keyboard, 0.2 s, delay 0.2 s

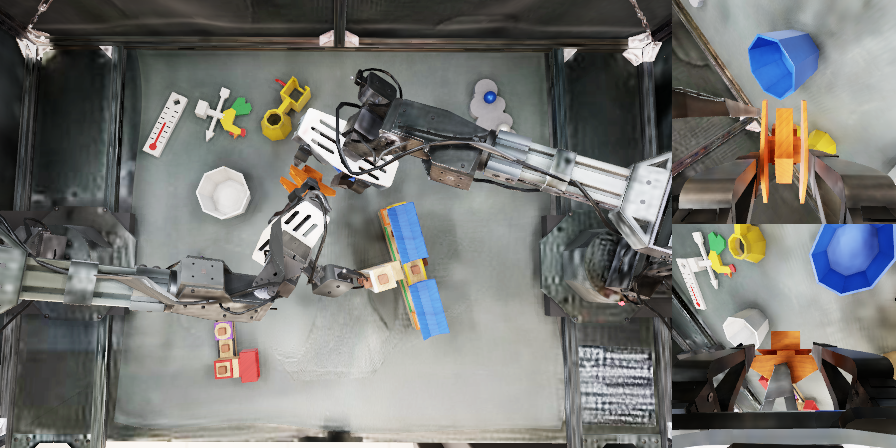R -23 692 151, -43 90 -2, 83 38 -42, 56. L -43 699 119, 24 68 69, -57 67 -47, 32. Camera 864, 1 100 10, 100 -1 0

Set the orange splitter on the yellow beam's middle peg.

R> r1 s1 L> x14
